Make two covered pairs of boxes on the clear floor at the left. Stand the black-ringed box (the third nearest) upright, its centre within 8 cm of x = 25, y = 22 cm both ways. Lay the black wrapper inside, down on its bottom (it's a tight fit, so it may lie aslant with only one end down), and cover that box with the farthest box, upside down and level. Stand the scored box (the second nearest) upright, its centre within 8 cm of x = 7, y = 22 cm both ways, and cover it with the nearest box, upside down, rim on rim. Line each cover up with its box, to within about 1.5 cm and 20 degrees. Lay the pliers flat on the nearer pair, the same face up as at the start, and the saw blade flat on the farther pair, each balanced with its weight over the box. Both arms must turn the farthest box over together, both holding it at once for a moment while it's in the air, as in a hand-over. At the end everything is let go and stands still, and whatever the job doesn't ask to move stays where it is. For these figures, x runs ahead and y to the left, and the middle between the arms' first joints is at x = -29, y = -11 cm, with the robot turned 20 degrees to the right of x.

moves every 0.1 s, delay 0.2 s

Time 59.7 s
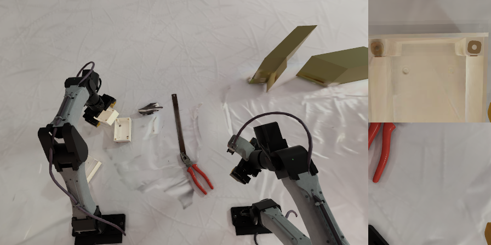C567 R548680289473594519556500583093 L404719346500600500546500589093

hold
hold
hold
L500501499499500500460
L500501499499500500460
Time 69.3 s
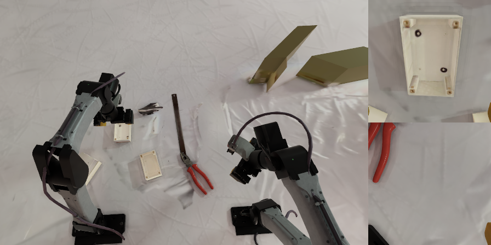C567 R548680289473594519556500583093 L425700329498600498600502509093

L500496504501499497500
L500497503
L500498502
hold
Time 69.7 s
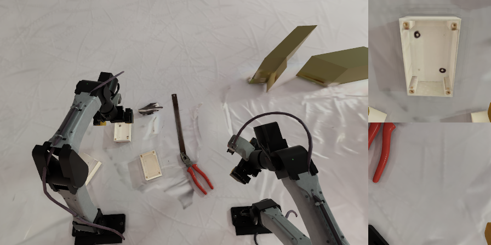C567 R548680289473594519556500583093 L424699329500600499600500509093

hold
hold
hold
hold
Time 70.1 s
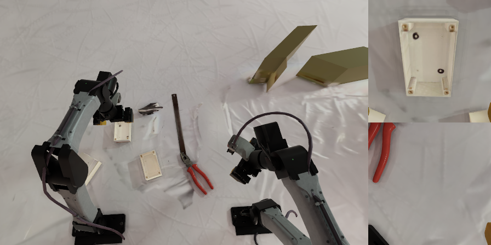C567 R548680289473594519556500583093 L425699330501600499600499509093

hold
L499507499
L499514499
L499529497
L498540494
L498535492498500500500
L498531492
L499528494
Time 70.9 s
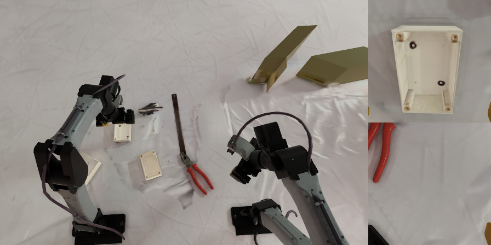C567 R548680289473594519556500583093 L425706331501600501600498509093

L499528493
L499521492
L499519492
L499518494
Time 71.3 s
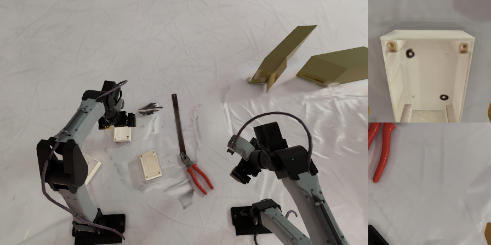C567 R548680289473594519556500583093 L424713330502600501600498510093

L499519494
L499519493
L500517493
L500517493
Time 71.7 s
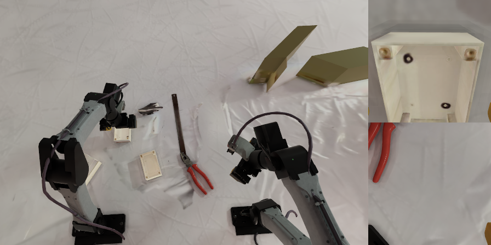C567 R548680289473594519556500583093 L424717330502600501600498510093

L500517493
L500515492
L499512492
L500510493
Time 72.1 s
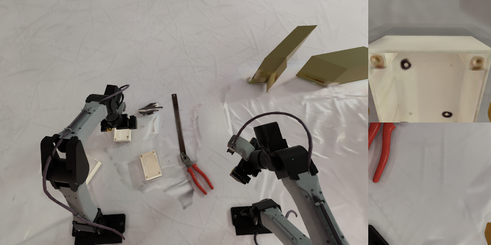C567 R548680289473594519556500583093 L424720330502600501600498509093

L500509494
L500509494
L500509493
L500506494
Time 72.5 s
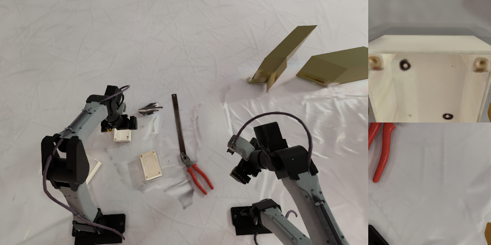C567 R548680289473594519556500583093 L424720330502600501600498509093

L500503497
hold
hold
hold
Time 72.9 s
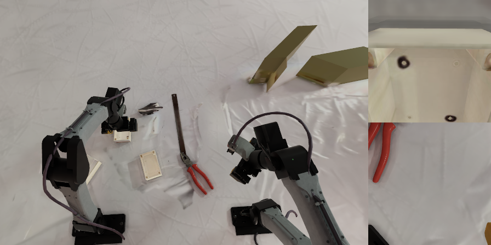C567 R548680289473594519556500583093 L424722329501600499600499510093

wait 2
L500500500501500500460
L500500500501500500460
L500499500500500500474
L500499499500500501480
L500499500500500501480
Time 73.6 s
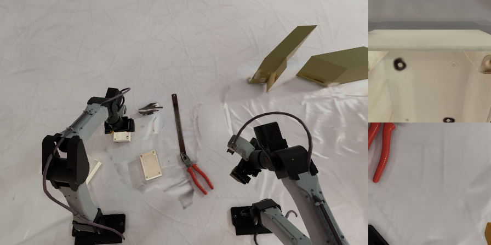C567 R548680289473594519556500583093 L424723329502600500600498510067

L500499500500500501480
L500492500500502500490
L500486500500503500490
L496472501501507500490
L492459503502511500490
L479457509505514500490
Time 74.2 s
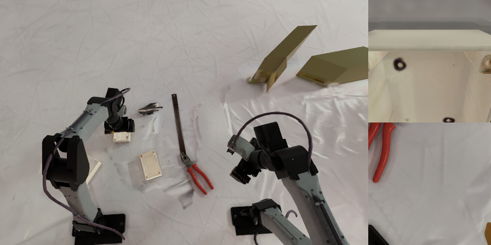C567 R548680289473594519556500583093 L424722327502600497600499508067

L467458514508515499490
L463463512508515499490
L460471509507515500490
L460477508507516500490
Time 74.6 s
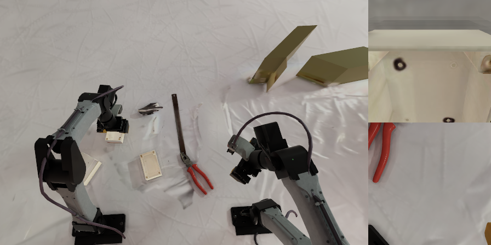C567 R548680289473594519556500583093 L417716326502600493600498498067

L460479507506515500490
L458480506506515500490
L457481506506515501490
L459482507506514501490
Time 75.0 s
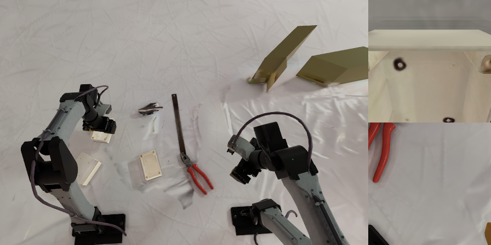C567 R548680289473594519556500583093 L404715326502600494599497486067

L458483507506515501490
L456484507505515501490
L457487505504515501490
L456494505503515501490
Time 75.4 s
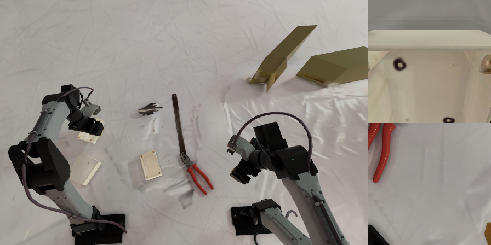C567 R548680289473594519556500583093 L390713325503600496597496476067

L459501503501515501490
L463504503500513501490
L471507503501511501490
L478508505502509501490
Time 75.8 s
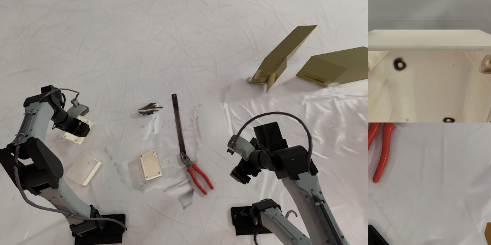C567 R548680289473594519556500583093 L377713325503600497594496465067

L483508505502507501490
L488506505502505501490
L492507504501503501490
L494508504
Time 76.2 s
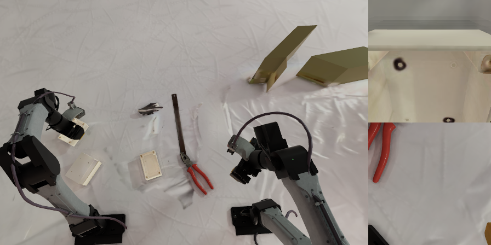C567 R548680289473594519556500583093 L371717325503600496591496458067

L495510502
L496510500
L496510499
L496511499
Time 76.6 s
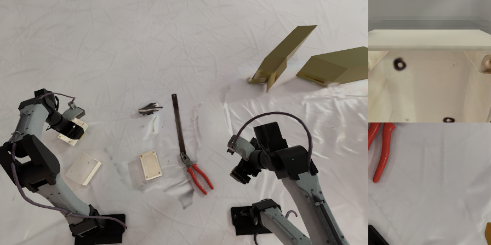C567 R548680289473594519556500583093 L370719326502600498590497456067

L496511499
L497509499
L497506499
L496504499
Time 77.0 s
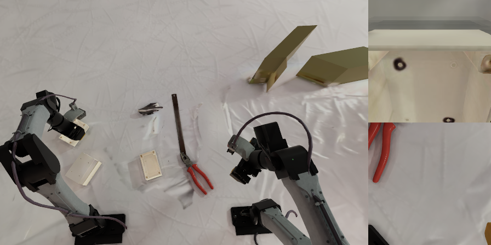C567 R548680289473594519556500583093 L369721326502600498590497456067

L496503500
L496503500
L496503500
L497502500
L498501500
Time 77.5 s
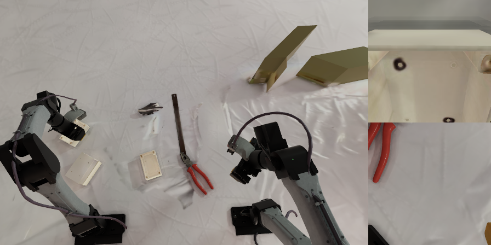C567 R548680289473594519556500583093 L369722326502600497590497456067

hold
hold
L499499500500501500527
L500499500500501500527
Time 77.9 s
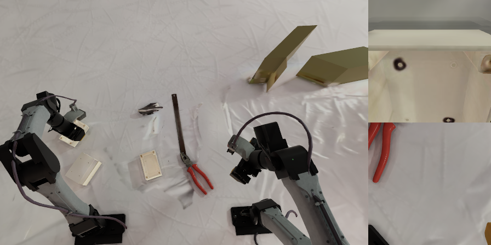C567 R548680289473594519556500583093 L369722326502600497590497456067

L500499501500500500519
hold
hold
hold
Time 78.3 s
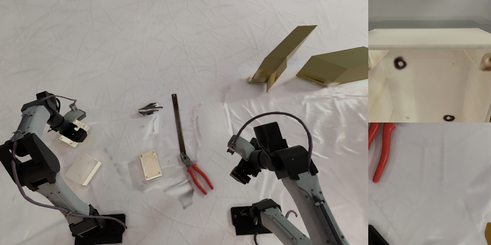C567 R548680289473594519556500583093 L369723326502600497589497455093

L500494501
L500487501
L500475502
L499465504
L506453509505502501500
L514443513508503500500
L526446516511505499500
